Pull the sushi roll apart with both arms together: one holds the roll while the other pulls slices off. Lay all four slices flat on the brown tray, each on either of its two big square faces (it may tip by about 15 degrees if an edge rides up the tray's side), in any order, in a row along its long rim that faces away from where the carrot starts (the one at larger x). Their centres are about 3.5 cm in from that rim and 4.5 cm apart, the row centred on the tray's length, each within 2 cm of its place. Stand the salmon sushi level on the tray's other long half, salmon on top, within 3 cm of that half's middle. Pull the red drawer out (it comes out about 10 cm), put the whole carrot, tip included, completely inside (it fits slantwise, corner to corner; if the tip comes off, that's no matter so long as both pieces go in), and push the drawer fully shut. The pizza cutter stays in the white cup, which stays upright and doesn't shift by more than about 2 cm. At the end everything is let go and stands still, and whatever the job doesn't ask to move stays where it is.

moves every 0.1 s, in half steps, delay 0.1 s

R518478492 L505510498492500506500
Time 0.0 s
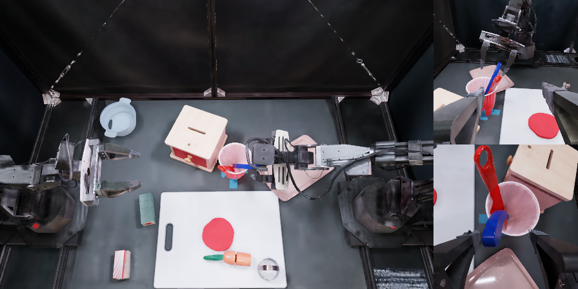C563 R520701335440576526494528404060 L454663316600502510510495401060

R537456485 L510522493484502514500
R545434479 L515526489479502516500
R535450480 L515512489485502511500
R534452478496500502500 L515508489484502509500
R539446475496502500500 L515510489481502511500
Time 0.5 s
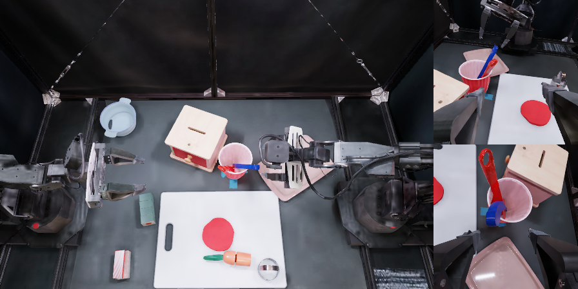C563 R528692333441576526493528404060 L455670315599513509511486402060

R545436473 L517514488478502514500
R529446478496502502500 L514506492487502510500
R513458476486510502500 L515512489482500515500
R505466472471520500500 L518522485476498520500
R499472470466526498500 L516530482470496525500
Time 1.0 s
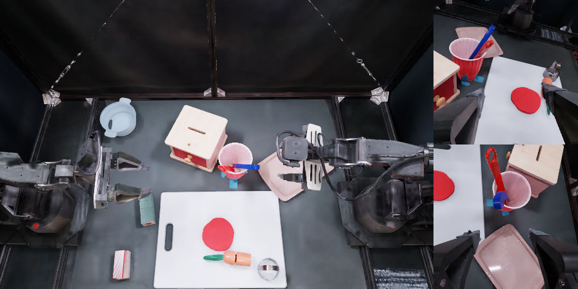C563 R536684329444579524489522403060 L457676314596527507514472405060

R495474469463528497500 L514534483469494528500
R494478468463528497500 L511532482469492528500
R492480468463526497500 L510532482469490528500
R492482468463526497500 L508530483471488529500
R493482470463528497500 L506530484474486530500
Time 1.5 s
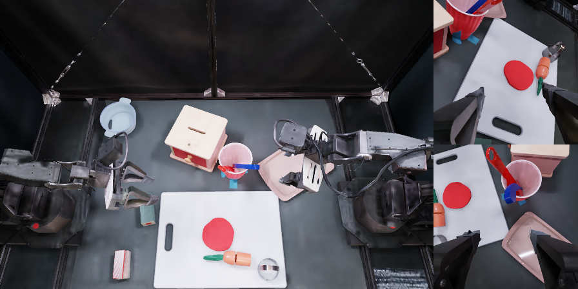C563 R537681322451586513468496405060 L458686311586550503530454416060

R493482470463528497500 L505528487479486527500
R494480472465528496500 L503526488481484526500
R493480475465528496500 L500526491482482528500
R493480475463528497500 L498524490482480528500
R493480475463530497500 L497524493482478528500
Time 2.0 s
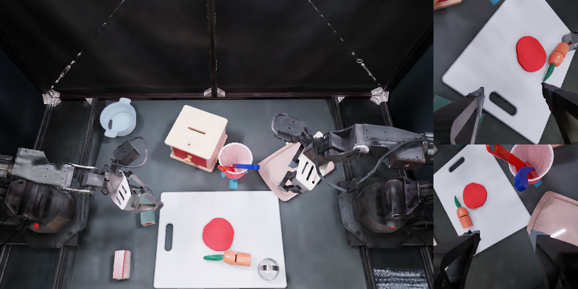C563 R537679316457590499447474419060 L457696309570571504554450433060

R493480475463530497500 L497522493484478527500
R494480472463528497500 L493520494486476526500
R494480472463528497500 L492520493486474528500
R492478473465528496500 L491518495490472526500
R492480473463528495500 L489516496492470526500
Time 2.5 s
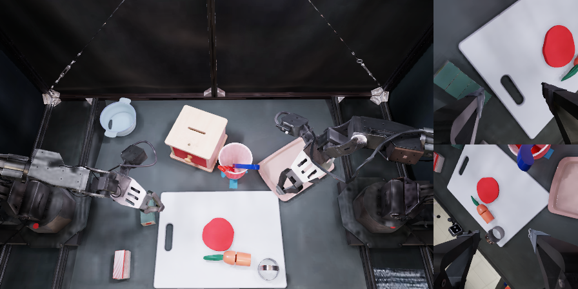C563 R537677310459589483429457444060 L454704308550586507578459453060

R493482484478516499500 L488514499494470525500
R493486494489506501500 L488512499496470526500
R492488497 L487510501498468525500
R493490499 L486508502500468524500
R494490501 L486506502502468523500
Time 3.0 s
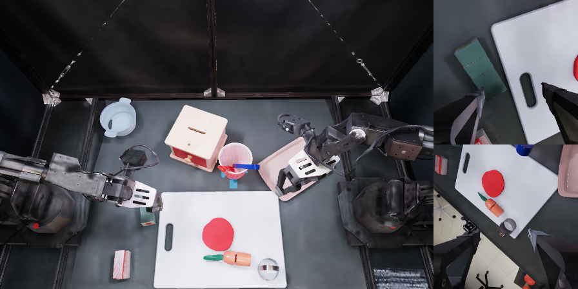C563 R537676307459588476424452457060 L449710308527596513595477478060

R494490501 L484504503505468522500
R495492502 L492498502504480514500
R496496502 L495496502505482511500
L494496505507478510500
L493496503508478512500
